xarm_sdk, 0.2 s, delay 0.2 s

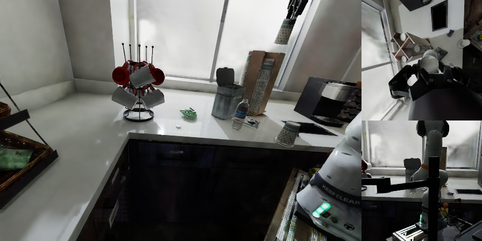R 369 404 604, 41 16 -90, -72 -55 -42, 60. Camera -655 160 392, 68 60 -42, 70 -71 11
arm.set_servo_cartesian([368.9, 403.6, 603.7, -154.9, -6.4, -55.7])
arm.set_gripper_position(578)

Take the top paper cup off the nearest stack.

arm.set_servo_cartesian([391.8, 394.6, 576.6, -155.5, -6.1, -59.2])
arm.set_gripper_position(581)
